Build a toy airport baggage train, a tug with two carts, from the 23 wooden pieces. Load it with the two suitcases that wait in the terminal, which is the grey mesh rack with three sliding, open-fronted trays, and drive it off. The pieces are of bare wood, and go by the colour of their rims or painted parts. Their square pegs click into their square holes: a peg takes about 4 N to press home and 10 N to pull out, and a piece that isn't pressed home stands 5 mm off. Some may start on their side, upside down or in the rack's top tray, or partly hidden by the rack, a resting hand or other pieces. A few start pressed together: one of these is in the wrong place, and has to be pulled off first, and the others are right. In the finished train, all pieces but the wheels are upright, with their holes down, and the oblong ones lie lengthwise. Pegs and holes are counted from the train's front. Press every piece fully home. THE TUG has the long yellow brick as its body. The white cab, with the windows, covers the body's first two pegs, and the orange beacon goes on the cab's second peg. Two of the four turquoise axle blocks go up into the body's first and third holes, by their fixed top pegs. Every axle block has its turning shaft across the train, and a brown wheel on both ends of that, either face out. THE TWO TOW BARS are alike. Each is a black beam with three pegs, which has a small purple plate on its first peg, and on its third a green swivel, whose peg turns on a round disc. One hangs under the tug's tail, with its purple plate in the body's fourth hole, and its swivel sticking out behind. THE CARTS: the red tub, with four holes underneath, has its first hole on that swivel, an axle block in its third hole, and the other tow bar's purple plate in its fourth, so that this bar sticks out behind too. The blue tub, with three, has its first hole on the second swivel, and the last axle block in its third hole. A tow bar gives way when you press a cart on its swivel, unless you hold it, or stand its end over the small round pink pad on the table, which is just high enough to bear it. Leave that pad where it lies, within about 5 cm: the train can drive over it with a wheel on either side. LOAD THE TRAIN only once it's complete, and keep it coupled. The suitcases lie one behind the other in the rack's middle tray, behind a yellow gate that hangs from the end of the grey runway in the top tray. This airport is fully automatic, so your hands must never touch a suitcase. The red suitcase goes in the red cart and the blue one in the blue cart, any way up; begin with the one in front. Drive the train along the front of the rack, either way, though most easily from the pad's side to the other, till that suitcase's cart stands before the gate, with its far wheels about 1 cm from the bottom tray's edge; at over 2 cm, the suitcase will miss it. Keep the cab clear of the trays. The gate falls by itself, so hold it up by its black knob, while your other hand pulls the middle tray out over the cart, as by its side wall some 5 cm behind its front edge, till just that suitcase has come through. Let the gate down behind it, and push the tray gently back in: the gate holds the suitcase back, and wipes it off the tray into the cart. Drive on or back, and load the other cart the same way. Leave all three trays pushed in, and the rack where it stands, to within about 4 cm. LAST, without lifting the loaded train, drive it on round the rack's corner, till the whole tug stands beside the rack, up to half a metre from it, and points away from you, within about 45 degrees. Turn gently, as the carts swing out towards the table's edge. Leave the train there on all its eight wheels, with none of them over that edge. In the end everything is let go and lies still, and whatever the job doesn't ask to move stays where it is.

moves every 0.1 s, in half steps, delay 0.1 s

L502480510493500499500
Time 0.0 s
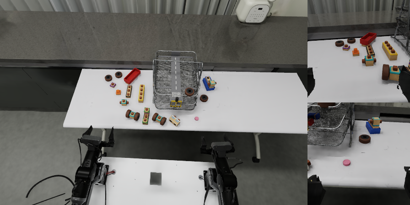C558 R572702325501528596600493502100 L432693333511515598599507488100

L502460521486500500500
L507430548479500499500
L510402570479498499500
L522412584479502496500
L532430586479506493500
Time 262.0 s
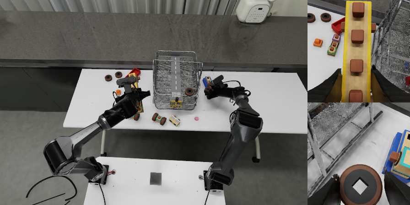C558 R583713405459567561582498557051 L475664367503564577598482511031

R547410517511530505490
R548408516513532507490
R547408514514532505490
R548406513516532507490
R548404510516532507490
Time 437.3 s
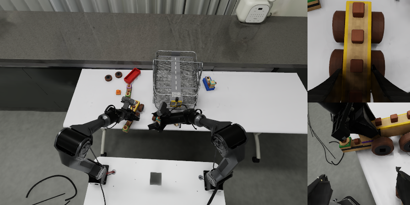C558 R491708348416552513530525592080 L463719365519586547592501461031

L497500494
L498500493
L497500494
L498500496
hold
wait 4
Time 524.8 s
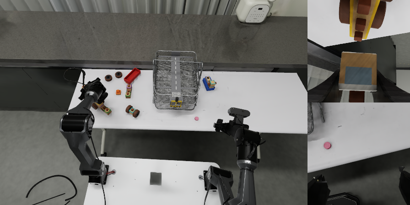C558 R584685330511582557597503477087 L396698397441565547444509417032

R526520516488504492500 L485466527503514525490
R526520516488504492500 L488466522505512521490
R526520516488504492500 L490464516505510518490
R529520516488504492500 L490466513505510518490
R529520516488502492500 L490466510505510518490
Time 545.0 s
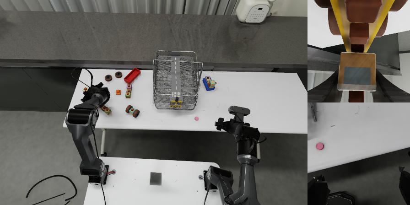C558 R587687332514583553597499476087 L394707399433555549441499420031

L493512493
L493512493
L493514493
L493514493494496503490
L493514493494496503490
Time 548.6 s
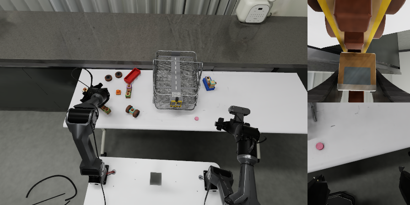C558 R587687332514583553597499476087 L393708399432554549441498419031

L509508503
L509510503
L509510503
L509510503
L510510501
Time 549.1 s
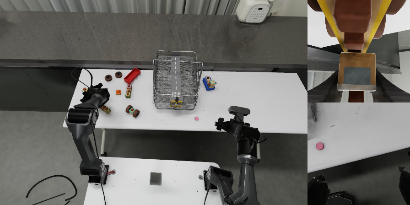C558 R587687332514583553597499476087 L393708399432554549441499420031

L510510501
L509510503
L510510501
L510510501
L509510503
L509510503
L507502504
L503496506500502494490
L503494506
L504490504
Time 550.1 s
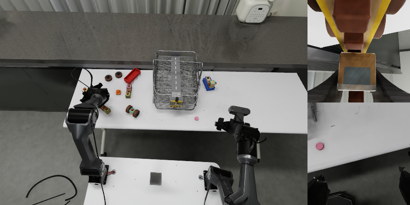C558 R587687332514583553597499476087 L393708399432554550440499420031

L506488503
L507488504
L507490504
L506490506
L506490506
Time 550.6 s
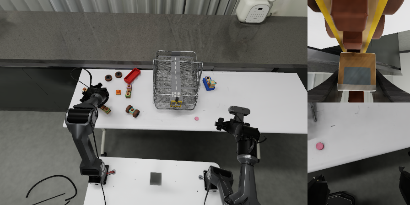C558 R587687332514583553597499476087 L393708399433555549440498420031

L506492506
L506492506
L507492504
L506492506
L506492506
L506492506
L507492504
L506492506
L506494506
L506492506
L506492506
L507492504
L507492504
L506492506
L506492506
L507494504
L506492506
L506492506
L506492506
L506492506
L507492504
L507494504
L506494506
L506494506
L506494506
L506494506
L506492506
L504494504
L503494503
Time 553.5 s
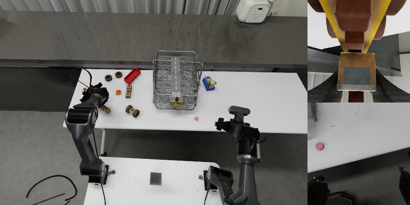C558 R587687332514583553597499476087 L393708399433556549440499420031

L503494503
L502488504
L497482506
L497474506
L499468504
L497466503
L496466502
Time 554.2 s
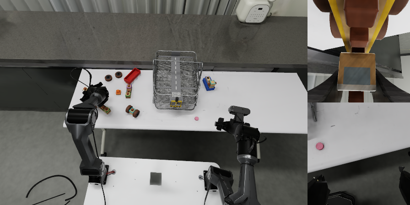C558 R587687332514583553597499476087 L394707400435557549440500420031

L494476500
L494482500
L493486502
L493490502
L493492502
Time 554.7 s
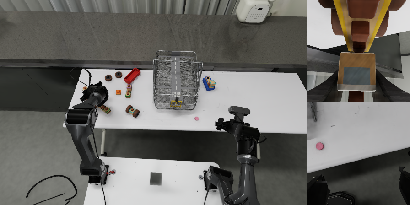C558 R587687332514583553597499476087 L394706400435558549440500420031

L493494502
L493494502
L494494500
L494494500
L494494500
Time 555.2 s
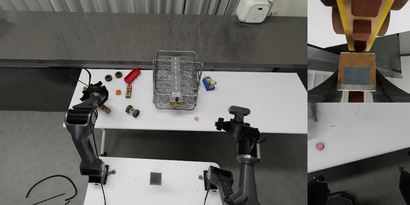C558 R587687332514583553597499476087 L394706400435557550440501420031

L494494500
L494494500
L494494500
L494494500
L496496499
L496498499
L497498497
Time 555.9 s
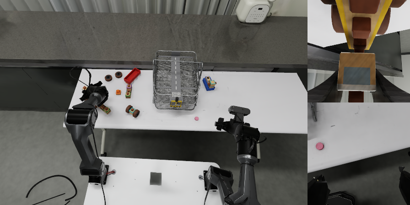C558 R587687332514583553597499476087 L393706400434556550440501420031

L499498499
L499498499
L497496500
L497496500
L497498500
L497496500
L499496499
L499498499
L497498500
L497496500
L497498500
L497498500
L499496499
L499496499
L496500499
L496502499499500504490
L496502499
L497504497
L497506497
L499506499
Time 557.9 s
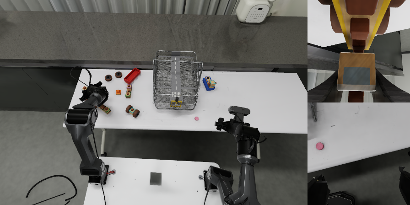C558 R587687332514583553597499476087 L393706400434556551439500421031

L499506499
L499504499
hold
hold
hold
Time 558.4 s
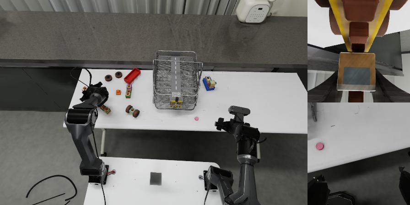C558 R587687332514583553597499476087 L393707400434555550439500421031

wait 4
L499502499
hold
L500504500
L500504500
L500504500
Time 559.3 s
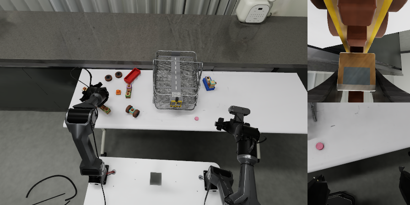C558 R587687332514583553597499476087 L393708400433555550440499420031

L500504500
hold
L500504500
L499506499
L499506499
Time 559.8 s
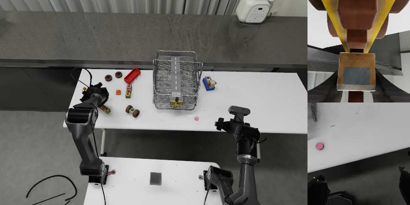C558 R587687332514583553597499476087 L393708400433555550440499420031

L500508500
L501510499
L501508499
L501508499
L500510497
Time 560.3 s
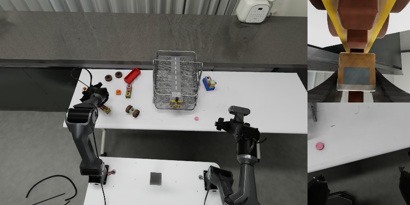C558 R587687332514583553597499476087 L392708400433554551440500420031

L500510497
L501508499
L501508499
L501510499
L500510497
L500508497
L501508499
L501510499
L501508499
L501508499
L501510499
L500510497
L500510497
L500508497
L501510499
L501510499
L501510499
L501508499
L501508499
L501508499
L501508499
L501508499
L503506497
L504502498497502500490
L506500497
L507498498
L507500498
L508500497
L506500497
L503502497
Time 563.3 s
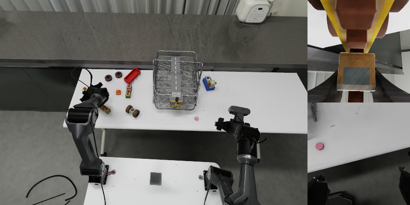C558 R587687332514583553597499476087 L393708400433554550439499421031

L503500497
L503500497
L503500497
L503502497
L503500497
L503500497
L503500497
hold
L503502497
L503502497
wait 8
L503498503
L503496503
L506494503
L507492504
L509492505
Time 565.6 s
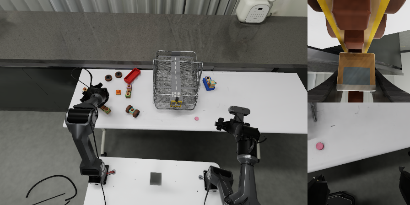C558 R587687332514583553597499476087 L393708399433555550439498421031

L509492505
L502492504
L496490502
L493490504
L495490509
L493492510
L492492509
L497492506
L500492506
L497494506
L493494507
L492494506
L494496506
L494496506
L494496506
L494496506
L494496506
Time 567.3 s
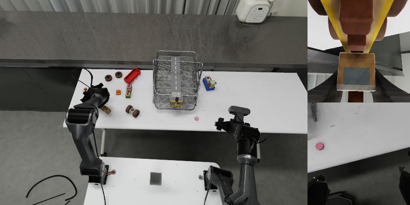C558 R587687332514583553597499476087 L394708399434556550439498421031

L494496506
L496496504
L497496503
L497496503
L499496501
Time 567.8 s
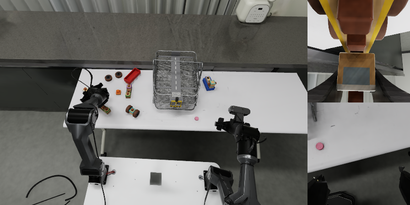C558 R587687332514583553597499476087 L393708400434556550439499421031

L499496501
L499496501
L499496501
L499494501
L499494501
L499494501
L499496501
L499494501
L499494501
L499496501
L499494501
L499494501
L499494501
L499494501
L499494501
L499496501
hold
L499498501
L499500501
L499502501
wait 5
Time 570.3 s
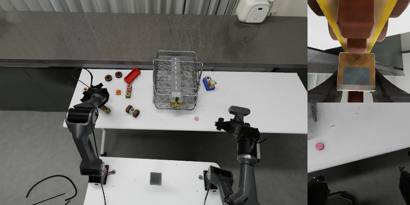C558 R587687332514583553597499476087 L393709400434555551439498421031

hold
L500504500
L500508500
L500510500
L501512499
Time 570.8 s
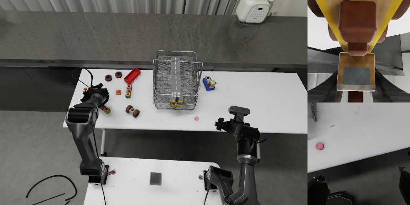C558 R587687332514583553597499476087 L393709400434555551439499421031

L508536491493500493490
L517564483487500488490
L521580478483500486490
L522596471478500482490
L522602468478500482490
L522604466477500486490
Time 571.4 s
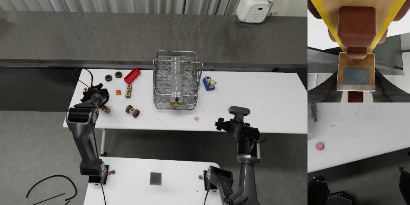C558 R587687332514583553597499476087 L393710400433555551439499421031

L520604467476498482490
L520602467474498481490
L520602467477498478490
L520602467480498475490
L520600467484498479490
L523600467485500483490
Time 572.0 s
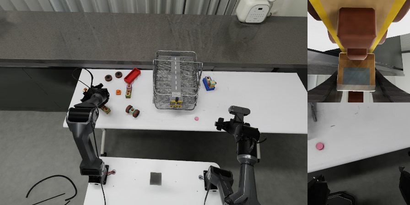C558 R587687332514583553597499476087 L393710400434556550439498421031

L516568477490500488490
L511536488493500493490
L504518493496500496490
L499500499499500499490
L498502496
L501504496
L503504497
L503504497
L503506497
L503504497
L503504497
L503504497
L503504497
L503504497
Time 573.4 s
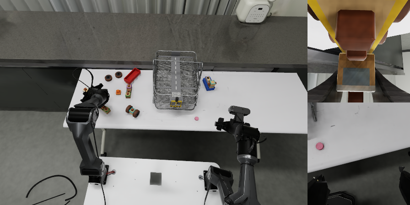C558 R587687332514583553597499476087 L393710400433554551439499421031

L503504497
L503504497
L503504497
L503506497
L501506499
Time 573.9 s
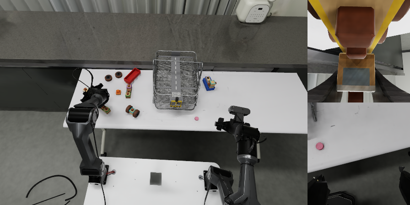C558 R587687332514583553597499476087 L393710400433555551439499421031

L501506499
L501506499
L501506499
L501506499
L501506499
L501506499
L501504499
L501504499
L501504499
L501504499
hold
L500504500
L500504500
L500506500
L504530493496500496490
L510554487490500490490
L514566483486500489490
L518578478483500486490
L519582477483500489490
L518586476483500492490
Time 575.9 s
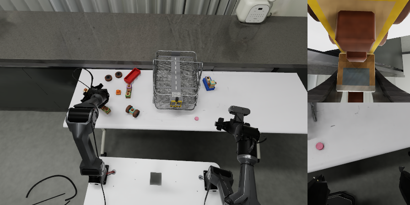C558 R587687332514583553597499476087 L393710400434556551439499421031

L514584477480500489490
L511582477477498486490
L511582477480498484490
L512578478485498483490
L515578478487500488490
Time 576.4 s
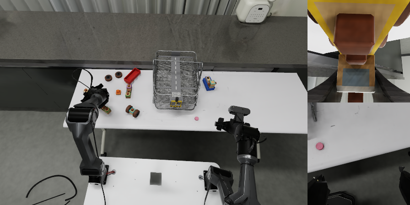C558 R587687332514583553597499476087 L393711400435558550439499421031

L515578476488500492490
L511550486493502496490
L504522496496500502490
L499508499497500503490
L493492502502500504490
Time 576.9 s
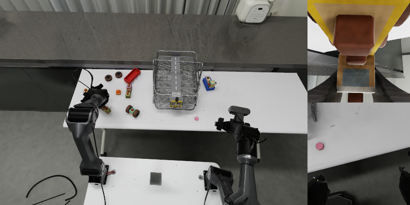C558 R587687332514583553597499476087 L393711400435556551439500421031

L494494500
L496496502
hold
hold
hold
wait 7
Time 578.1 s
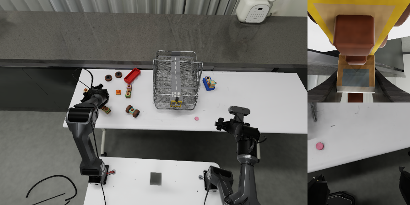C558 R587687332514583553597499476087 L393711400435556551438500421031

hold
L499498499499498501514
L499498499499498501514
L499498499499498501510
hold
hold
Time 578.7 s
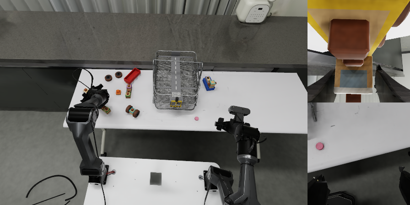C558 R587687332514583553597499476087 L393711400434555550439499421043

hold
hold
hold
L511490494
L522484488
L536474479
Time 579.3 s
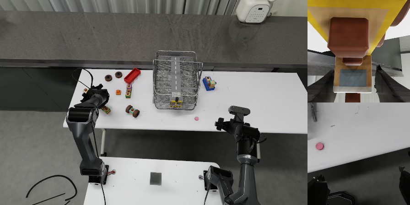C558 R587687332514583553597499476087 L393711399433556549439498420043

L543462469
L542456465504498496500
L537454464506494494500
L527452465511482486500
L522450466512474478500
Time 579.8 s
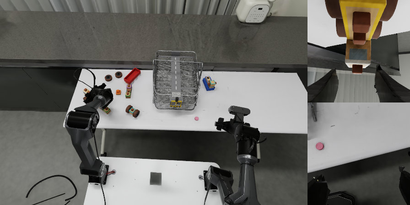C558 R587687332514583553597499476087 L400703394433556549442502419043

L523454470513470471510
L529456472515470470510
L531474485516470468505
L530490498516470468500
L530502509519470468500
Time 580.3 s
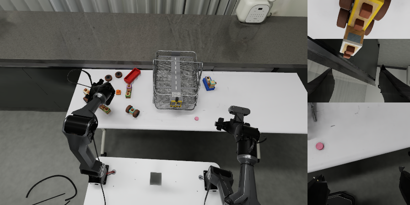C558 R587687332514583553597499476087 L405695388433564538465517408053

L532510516518470470500
L532518519518470470500
L529520519518470470500
L527518521519470468500
L529516522519470468500
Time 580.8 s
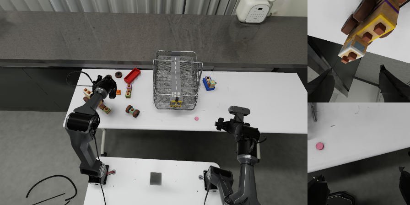C558 R587687332514583553597499476087 L409696389439573529493532406053

L530514523520470467500
L530514526522470468500
L530514529523470467500
L529514530525468465500
L529512530525468465500
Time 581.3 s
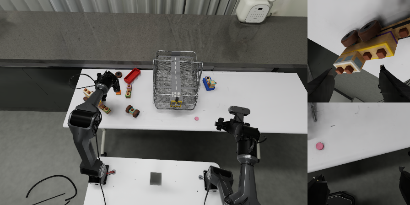C558 R587687332514583553597499476087 L415698392448582525522541411053

L529510530525468465500
L529510528523468467500
L530510526523468467500
L529510525523466467500
L530510526523466467500
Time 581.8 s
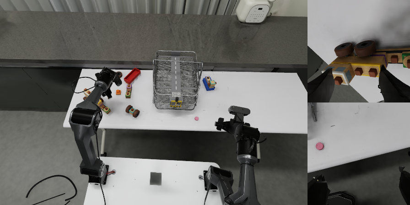C558 R587687332514583553597499476087 L420700394460589523551542425053

L529510528525466465500
L529510528525466465500
L530508529526466464500
L532506533526466464500
L535504539529466464500
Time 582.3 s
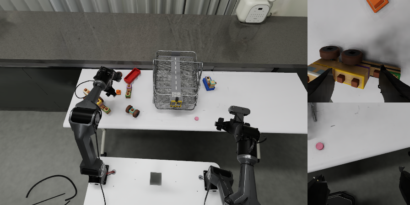C558 R587687332514583553597499476087 L424702394471593520575536444053

L536504540530466462500
L536504543533466462500
L536504543533464462500
L537514551533464462500
L540520560533464462500
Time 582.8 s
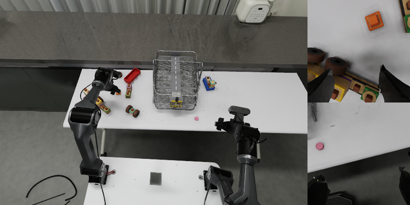C558 R587687332514583553597499476087 L429705397483595525592524469053

L537528566532468464500
L531530563528474468500
L527526559528480474500
L524516553526482478500
L521506548524486481500
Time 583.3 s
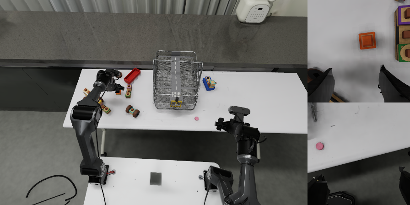C558 R587687332514583553597499476087 L433713404492595531599512490053

L519500543522488482500
L519498543524490484500
L518496545524490484500
L517496543524490484500
L518498542522490482500
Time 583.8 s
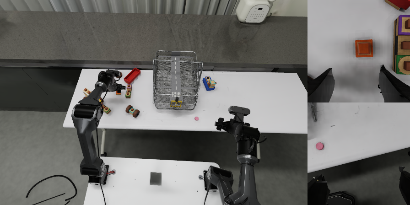C558 R587687332514583553597499476087 L434716406494594533600508495053

L515496542524490484500
L514490538522492485500
L514486535522494488500
L512482534521494490500
L511482532521496490500
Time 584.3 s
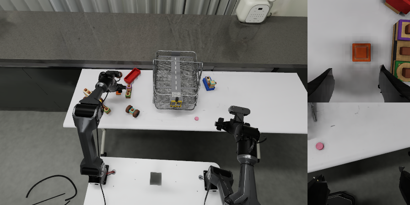C558 R587687332514583553597499476087 L435718407496594534600505499053

L511480532520496491500
L511480532520496491500
L511480532520496491500
L511480532520498491500
L511480532520498491500
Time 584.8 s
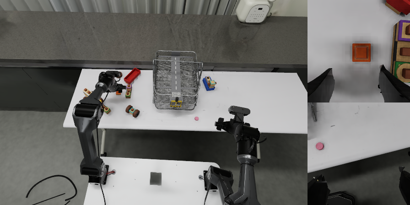C558 R587687332514583553597499476087 L435718407496594534600504500053

L511480532520498491500
L511480532520498491500
L511478532520498491500
L511478532520498491500
L511478532520498491500
L511478532520496491500
L511478532520496491500
L509480531518498492500
L511480529518498492500
L509480528518498492500
L508480530518498492500
L509480528518498492500
L509482528517498494500
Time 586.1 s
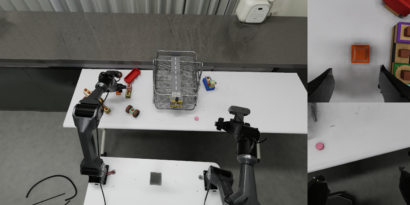C558 R587687332514583553597499476087 L436718408497594535600503500053

L508482527517498494500
L508482527517498494500
L508482527517498494500
L508480527517498494500
L508482527517498494500
L508482524515498495500
L506484522514498494500
L508484521513500495500
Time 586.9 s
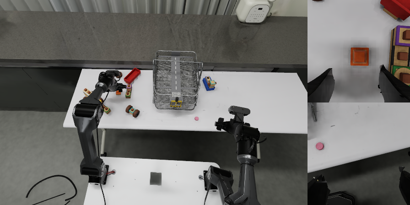C558 R587687332514583553597499476087 L436718408497593537600503501053

L506484520513500495500
L506494525514500494500
L508500530514498494500
L508504532514498494500
L506508528513498495500
L506504525513498495500
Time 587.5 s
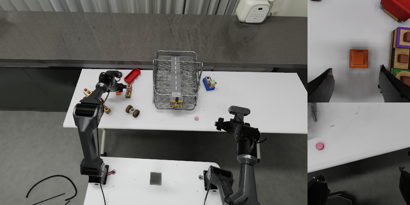C558 R587687332514583553597499476087 L436720409498593537600502501053

L506502525513498495500
L506504522510498496500
L506506522510498496500
L505500521511498497500
L506492522513498495500
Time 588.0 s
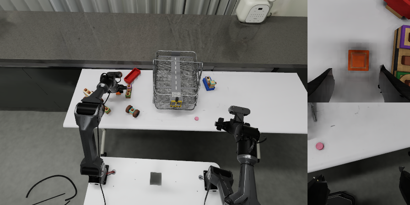C558 R587687332514583553597499476087 L436724410498593536600501502053

L506486522513498495500
L505486521513500495500
L505486521513500495500
L506488522511500497500
L506488522511500497500
L505486521513500495500
L506484520513500498500
L506484520513500498500
